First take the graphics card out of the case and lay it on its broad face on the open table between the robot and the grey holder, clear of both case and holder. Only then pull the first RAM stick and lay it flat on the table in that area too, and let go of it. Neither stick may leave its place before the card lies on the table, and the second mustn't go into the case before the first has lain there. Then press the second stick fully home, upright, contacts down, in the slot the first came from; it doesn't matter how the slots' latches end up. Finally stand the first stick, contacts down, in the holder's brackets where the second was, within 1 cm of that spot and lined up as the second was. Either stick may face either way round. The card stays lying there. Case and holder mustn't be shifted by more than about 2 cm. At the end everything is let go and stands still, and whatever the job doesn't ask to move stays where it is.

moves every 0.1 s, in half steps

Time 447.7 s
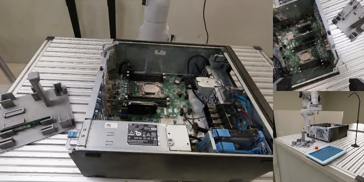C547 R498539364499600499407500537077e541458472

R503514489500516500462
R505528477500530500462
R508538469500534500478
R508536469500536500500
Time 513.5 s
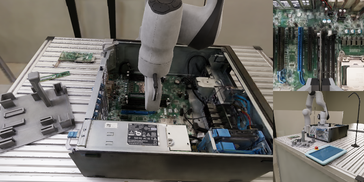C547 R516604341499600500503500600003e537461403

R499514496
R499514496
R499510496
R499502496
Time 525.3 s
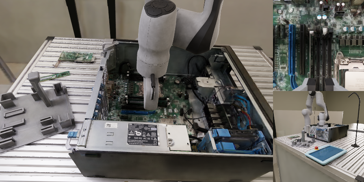C547 R516607343501600497503503600011e535461402

R500444500
R494408506
R486396512
R478394515
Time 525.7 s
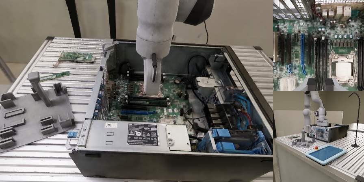C547 R514589344502600497503503600011e526454421

R476396513
R463414515499500501500
R452432518499498501500
R442462522501492501500
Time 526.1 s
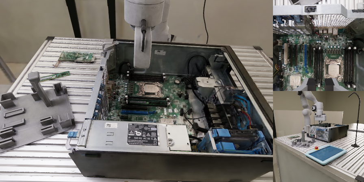C547 R506572348501600497502503600011e512452443

R440478522501488501500
R447488518500490500500
R445496519500490500500
R441498521500488500500e503500514
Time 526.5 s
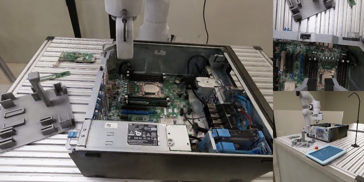C547 R494570352501600498494502600011e509453449

R430502524500488500500e504500510
R459500513499494501500
R462502511500494500500
R449502515500490500500
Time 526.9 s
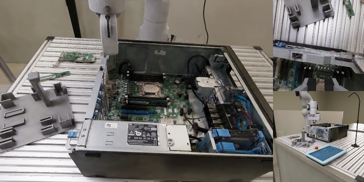C547 R484571356501600498488502599011e509453451

R425502525500490500500
R455500515499494501500
R463500512499492501500
R449502515500490500500
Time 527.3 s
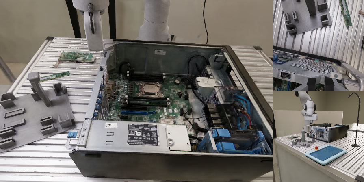C547 R473571360501600498482503598011e508454452

R425502525500490500500
R455500515501494501500
R463500509501492501500
R448502517501490501500
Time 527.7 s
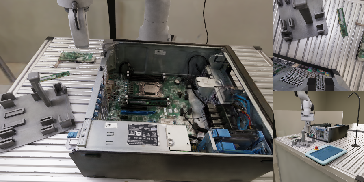C547 R462571364501600499476501597011e507454451

R424502524500490500500
R458500512499494499500
R463502509500494500500
R449502515501490501500e506496467
